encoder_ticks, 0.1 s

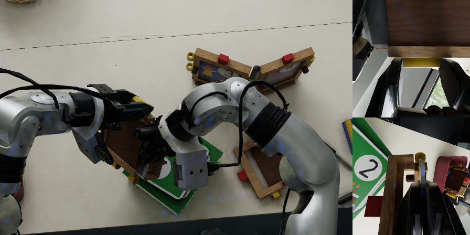R joints -91 -32 67 26 13 -59 70, 236 57 186, -29 58 -76, -21 74 64, 4. L joints -84 65 -43 15 80 -74 21, 323 60 218, 24 -74 -63, 63 61 -48, 37. Camera 85 14 946, 28 -2 -96, -6 -100 0
1007,1688,2812,2342,2198,1382,2840,4,1092,2784,1553,2214,2961,1203,2283,37

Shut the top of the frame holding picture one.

1007,1689,2812,2343,2198,1381,2840,0,1091,2781,1553,2215,2972,1204,2303,0
